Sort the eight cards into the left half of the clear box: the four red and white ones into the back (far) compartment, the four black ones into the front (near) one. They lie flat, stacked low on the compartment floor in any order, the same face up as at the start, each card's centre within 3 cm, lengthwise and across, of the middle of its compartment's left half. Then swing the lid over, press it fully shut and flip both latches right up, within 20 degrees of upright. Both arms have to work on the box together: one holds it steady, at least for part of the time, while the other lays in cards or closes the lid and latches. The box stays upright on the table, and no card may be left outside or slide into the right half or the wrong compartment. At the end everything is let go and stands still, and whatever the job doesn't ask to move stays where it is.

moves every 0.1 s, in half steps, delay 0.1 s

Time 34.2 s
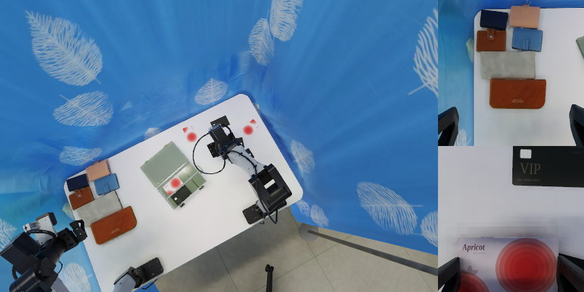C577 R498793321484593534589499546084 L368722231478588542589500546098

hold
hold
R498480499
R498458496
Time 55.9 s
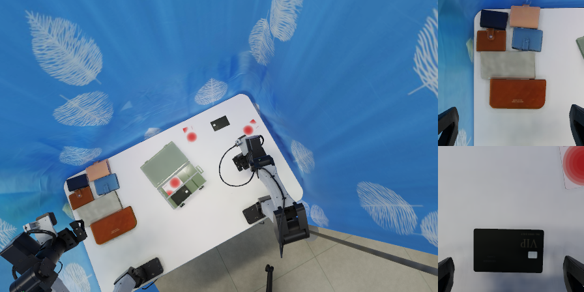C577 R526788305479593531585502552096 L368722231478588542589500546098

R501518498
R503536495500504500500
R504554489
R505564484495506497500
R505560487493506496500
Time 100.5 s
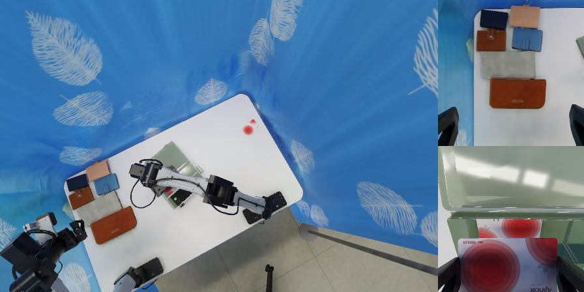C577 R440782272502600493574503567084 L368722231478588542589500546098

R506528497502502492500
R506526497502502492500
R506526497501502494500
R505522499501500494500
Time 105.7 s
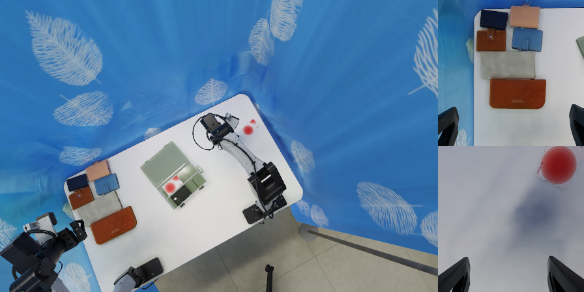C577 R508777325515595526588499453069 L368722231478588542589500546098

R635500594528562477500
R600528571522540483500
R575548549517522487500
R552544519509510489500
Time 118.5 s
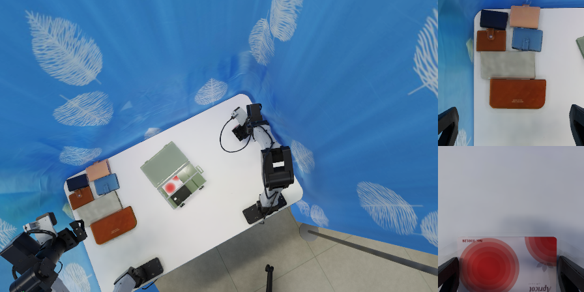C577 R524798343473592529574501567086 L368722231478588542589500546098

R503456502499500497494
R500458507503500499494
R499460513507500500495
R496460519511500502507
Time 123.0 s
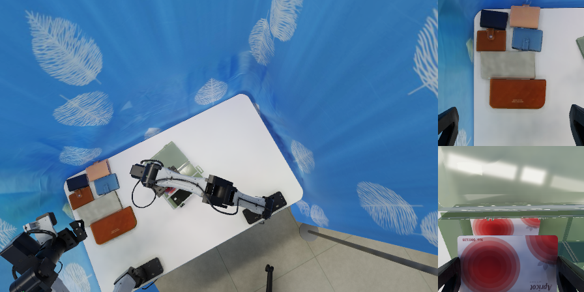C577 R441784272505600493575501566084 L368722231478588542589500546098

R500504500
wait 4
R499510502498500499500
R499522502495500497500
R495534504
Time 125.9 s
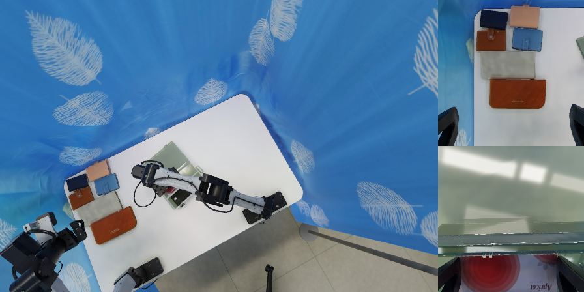C577 R440793272508599491575500566086 L368722231478588542589500546098

R497498501 L550550548499506467500
R497496501 L570574569499508451500
R495474501 L588592587503508437500
R495454501 L600598594503504428500
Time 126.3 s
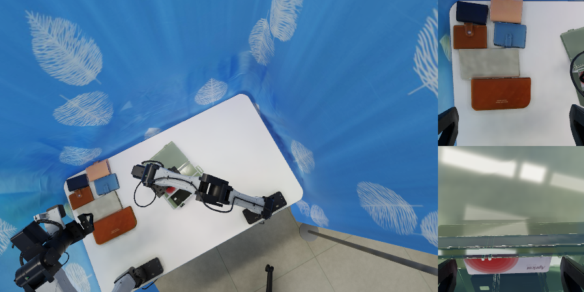C577 R440793272509599491575500566091 L375729238493590542590488542098

R507420504505500508500 L611598596507502421500
R521400508508500510500 L616596594508500416500
R571406521520498521495 L621594590507498414500
R615416533534498534495 L624592589508496412500
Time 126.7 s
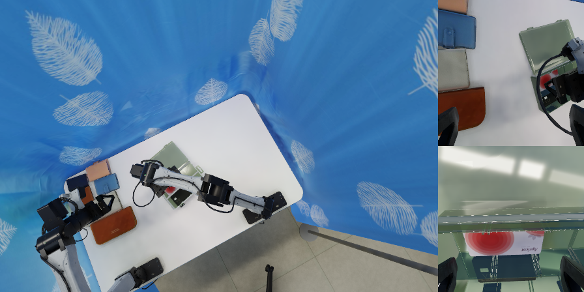C577 R443787272508599491575500566090 L388746255524585547581456538098

R651436543541498536494 L623590582506494411500
R664456545544498531494 L623590575504492410500
R640494538538496522494 L605590550498492420500
R613518529531496514494 L587592526490494431500
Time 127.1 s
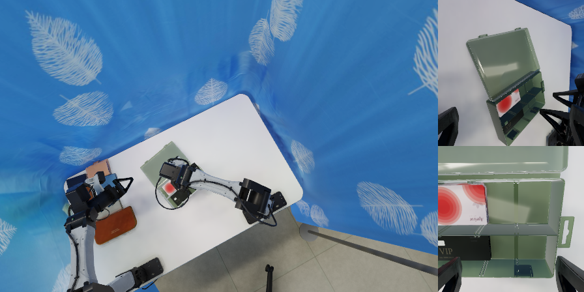C577 R464779278486599509575505566082 L404761273550564558559425530098

R569532517520496505494 L558590504486496450500
R542534508513496501494 L542588495484498465500
R519516507509498501494 L530574488486500476500
R516500505507500500494 L523562488489502484500
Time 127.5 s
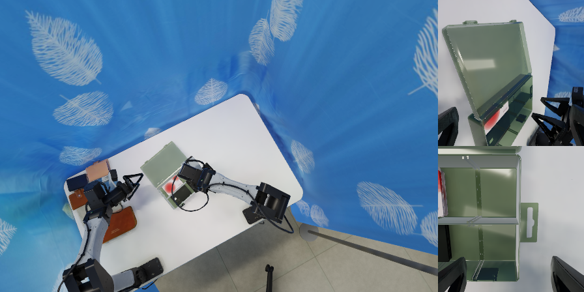C577 R474785280481597517574502567074 L411775276561552560541415532098

R509490505508500502494 L519538488491502488500
R509490505508500502494 L518522490493504491500
R509490505506500501494 L517512491495504492500
R510490503505500503494 L517510491497504494500
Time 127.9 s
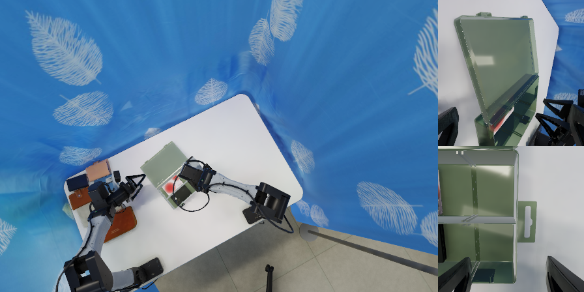C577 R475786280482597518573501568065 L412780276562552559538414535098

R505490503505502503494 L515510490497504494500
R503492502503502502494 L515510490496504495500
R501498503502502501494 L511510493496504495500
R500500500500500500494 L508506495
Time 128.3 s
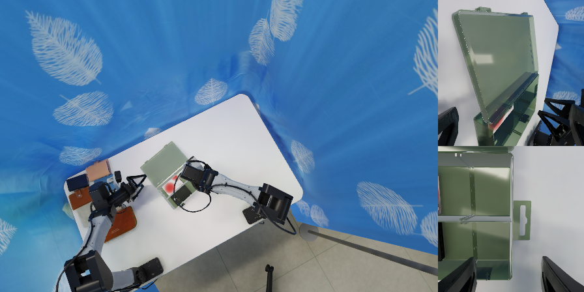C577 R476784281481596520573501568057 L413781275563551558537414535098

R501500498500500500494 L505504496
R501500498500500500494 L504502498
R500500500500500500494
hold
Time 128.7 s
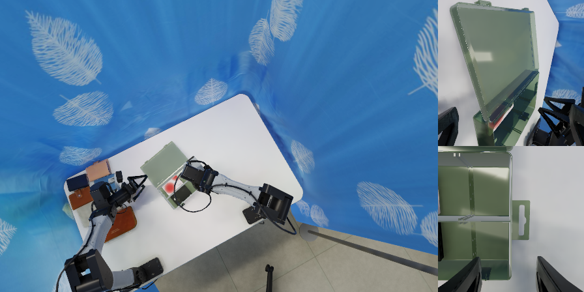C577 R476784281481596520574500568048 L414781275564551557536414535098

hold
hold
hold
R500516500 L504512505
R501534503 L510524511500502500500
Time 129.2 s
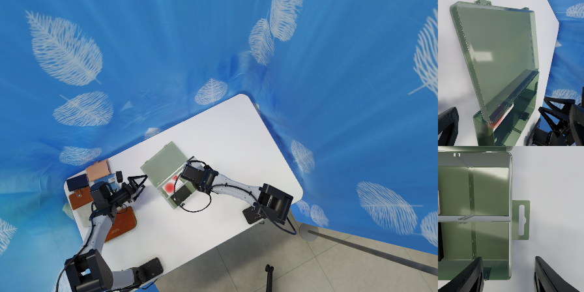C577 R476784281480596521574501568046 L414781275564551557536414536098

R506546501 L516534516500504500500
R509550501496502495500 L518534520
R510542499495502492495 L522518525
R508530498495502492495 L524504530
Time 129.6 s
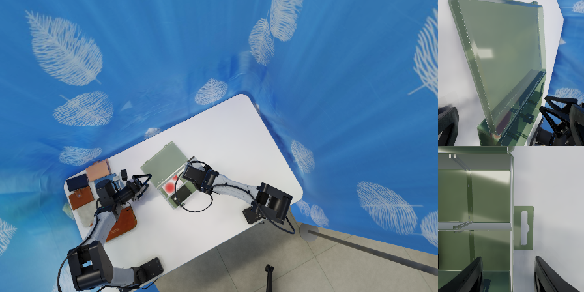C577 R475789282478595522574502567045 L417787277567551555536414535098

R505520499497500494492 L524498535
R505516499498500496492 L521496540
R505516499498500496492 L517488545507498509500
R505518499496500495492 L518484548510500511500
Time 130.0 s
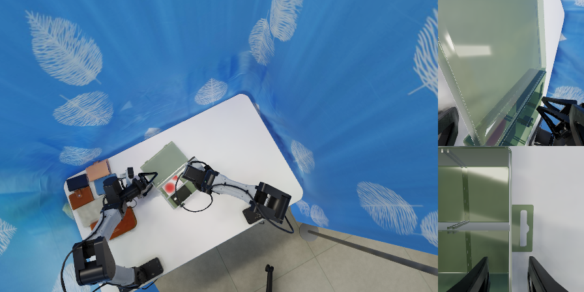C577 R475790282479595521574501567034 L424788279568550553536414535098

R504514498498500496492 L508476546522508522495
R501508498498500496492 L496468542534514529495
R498502499498500499492 L489462535541522536492
R498500499500500500492 L488458528548526540492
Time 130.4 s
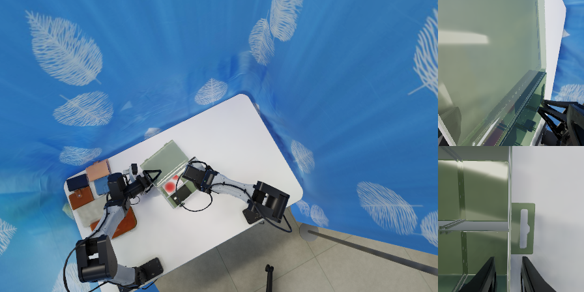C577 R476792282481596521574500567023 L426788282568552552544415529092

R498498499500500500492 L489452523552530542492
R498498499500500500492 L488446521556530542492
R497498501499500502493 L490436522559530542492
R497498501499500502495 L490428522559530542492
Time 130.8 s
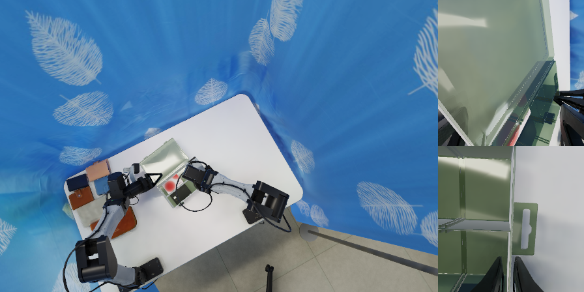C577 R476792282481596520574500567011 L426788281567555550559420509080

R498498499500500500495 L491430516557530541492
R498498499500500500495 L491432516556530540492
R497498498 L492432514555530537492
L493434512553530536492
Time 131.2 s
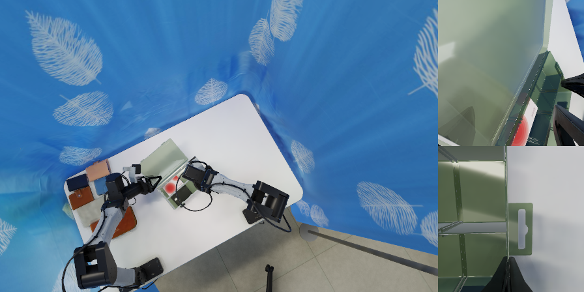C577 R476792282481596520575501566002 L426784280566556550570430486068

L494436510551528535492
L495438509550526534493
R499498502500500500506 L492440505546526532492
L493446500543524530492
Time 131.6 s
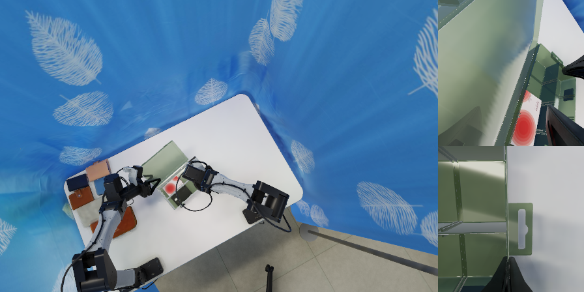C577 R476792282481596520575501566002 L426780278566556551575444465056

L492450498541522529492
L492452498539522528492
L492456493538520527493
L493462491536518526500
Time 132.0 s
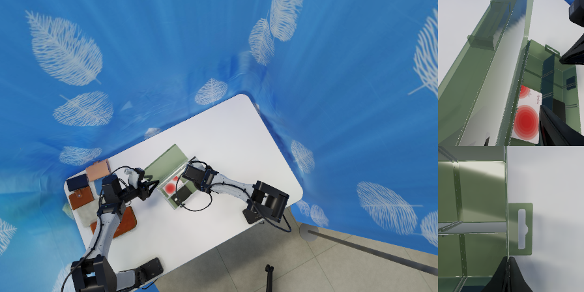C577 R476792282481596520575501566002 L426776277565556551575458449044

L492464490531516523500
L492468493527514521500
L491472499521508515500
L490476501517504510500
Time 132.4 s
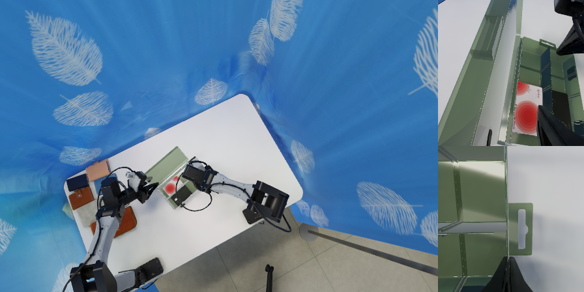C577 R476792282481596520575501566002 L426774275565556551573469439042

L489478503514502508500
L491478504512500507500
L490478506510500506500
L491478504510498506500
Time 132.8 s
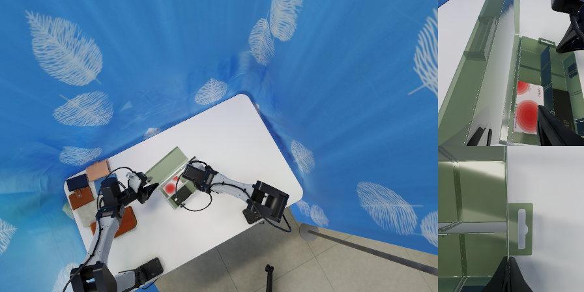C577 R476792282481596520575501567002 L426774275565556551573472438042

L491480504509498505500
L494488503507498504500
L495496504
L496502502
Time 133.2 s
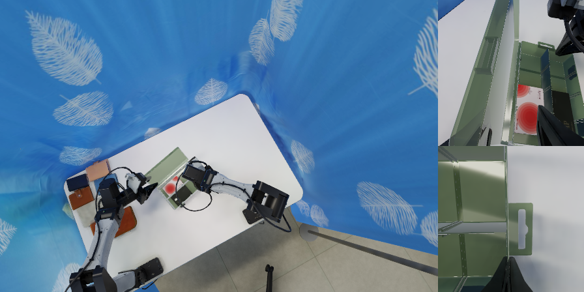C577 R476792282481596520575501567002 L426771275564555553573476436042

hold
hold
hold
R498498499502500501538 L499498497502502501500
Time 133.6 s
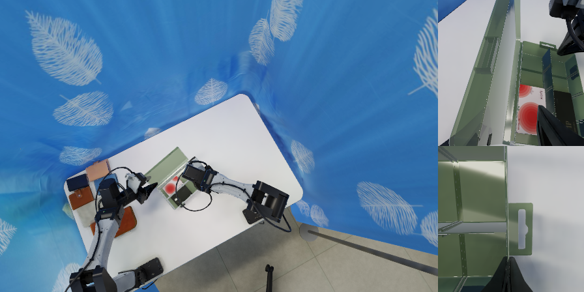C577 R476792282481596520575501567002 L426771275564555554574477436042

R498498499502500501538 L500498496503504502500
R500482500500500500520 L500496493506506506500
R502464501 L501494491506506506500
R517434494 L501494491508506507500
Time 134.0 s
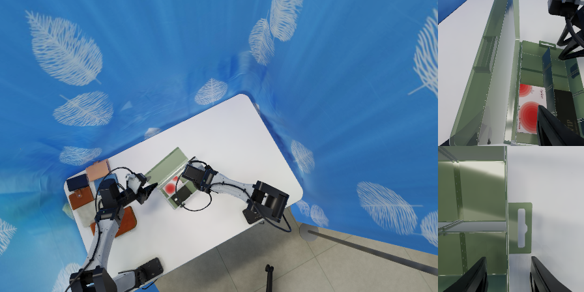C577 R477791282483596520575500567039 L426771275564555554573480435042

R531412486503500506500 L499496490508506507500
R546434465510500515500 L500498488508508507500
R554472444516500521500 L501498491509508505500
R541522422523500520511 L502498489509508505500
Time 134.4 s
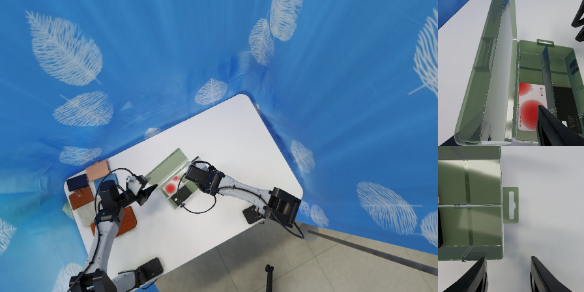C577 R481780280481596521575501567039 L426770274564555554571484432042

R517546417527504521511 L502496489507508504500
R503542439525510517505 L503494490510510506500
R511532465521516512500 L506494490514512508500
R516516493516518509500 L508496486516514509500
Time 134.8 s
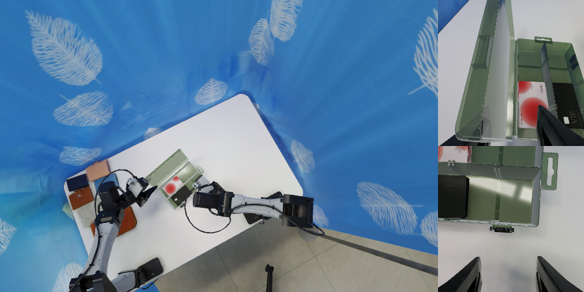C577 R482784265467590529569502572049 L426770272564555554569490429042

R516510505511514504500 L511494486518514508500
R518508508508512502500 L513494487520516509500
R516508505506508501500 L515494486519518507500
R515510502 L517496487519518507500
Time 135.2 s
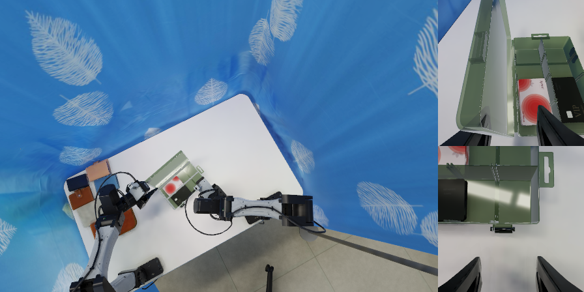C577 R482785264465587536573501568049 L426770270563554556565502424042

R515510502 L519496488518518508500
R512508503 L522496487518520508500
R506502501 L523496488519520507500
L527496486519522507500
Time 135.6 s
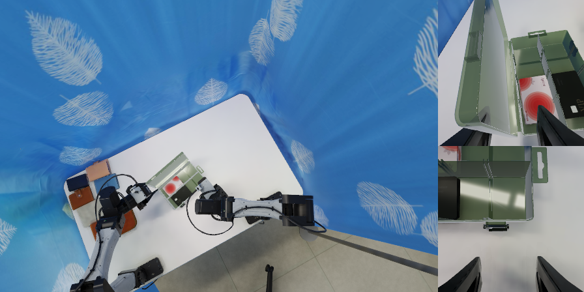C577 R483786264466586538575500567049 L427770269564552557560513421042

L530498481518524506500
L533498480519524507500
L533498480519524507500
L535502476519526507507
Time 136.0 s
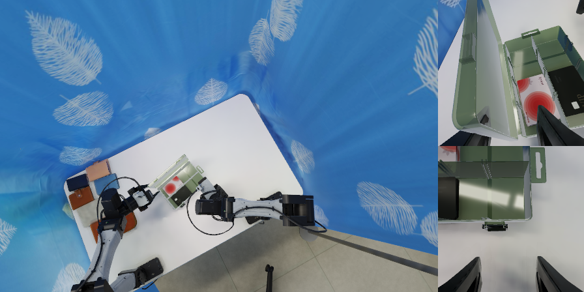C577 R484786264466586539575499566049 L429771268566550556552523418042

L533502475521526508507
L534506474521528508510
L535506472523530509507
L536510470523532511500
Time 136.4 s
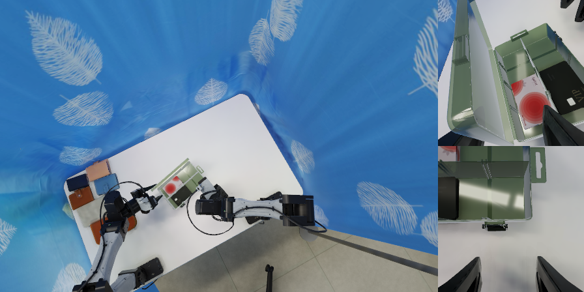C577 R484786264466586539575499566049 L432772265569548554542534416053

L537512469525534513500
L536516466526538515505
L535520465526540515505
L532530458526544520500
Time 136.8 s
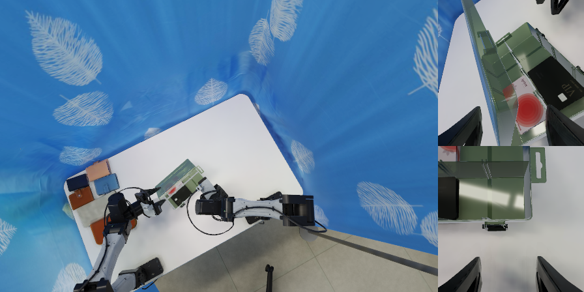C577 R484786264466586539575500566049 L435774261572548550526548416058

L527542451525546521500
L513532459508528521500
L499520467491508520500
L487502478475486518500
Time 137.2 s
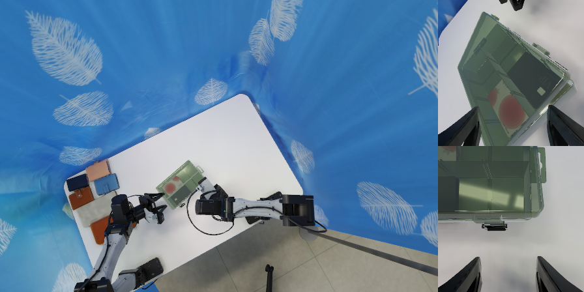C577 R484786264466586539575500566049 L437779254574554541507555416059

L477484491471472518500
L477480519469456514495
L479478543465444512495
L484484558456430507492
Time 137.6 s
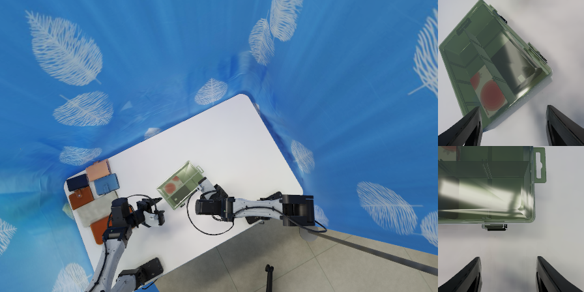C577 R484786264466586539575500566049 L434779250563567540513542410056

L485486565452420502492
L483492571447412495492
L483500569444408488492
L486502564452414483492
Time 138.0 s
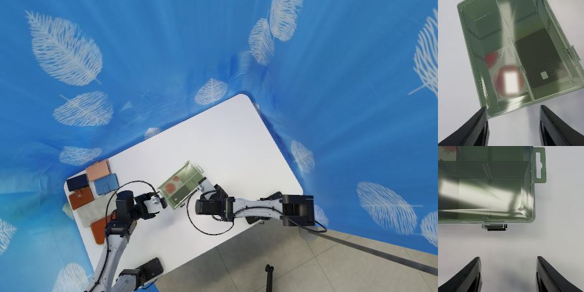C577 R484786264466586539575500566049 L432777259546578543544522413044

L490502557460422481492
L495514539471442483492
L500528528479460488492
L505522519488478493492
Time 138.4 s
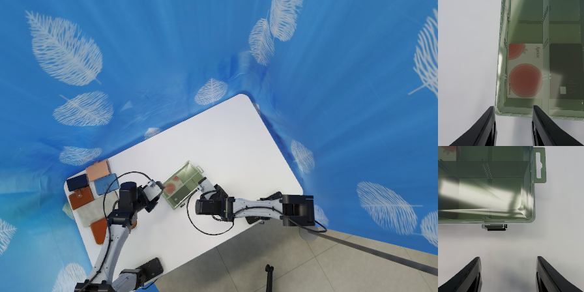C577 R484786264466586539575500566049 L429778265537583543570505429033

L506514513493488496492
L508506510495494497492
L509506508497496498492
L509506508497496498492
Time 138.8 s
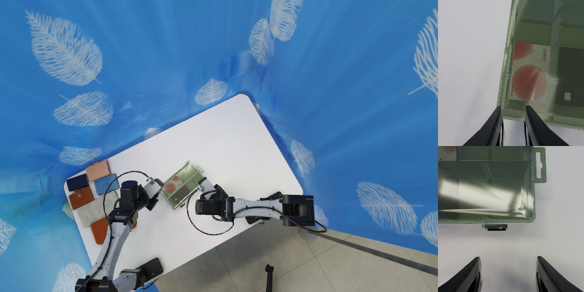C577 R484786264466586539575500566049 L429780266535583543576501435019

L509506508497498498492
L506504506497498498494
L503498506500498500495
L502494508502500501495
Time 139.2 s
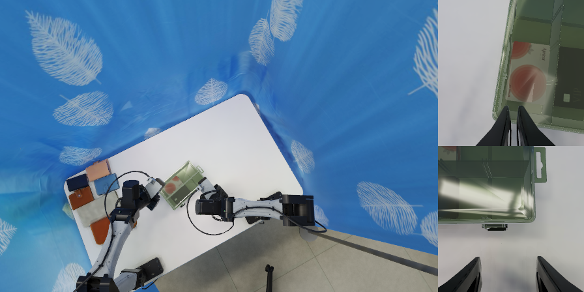C577 R484786264466586539575500566049 L430782266535584541577499436007

L501494505502500501495
L500496504
hold
hold
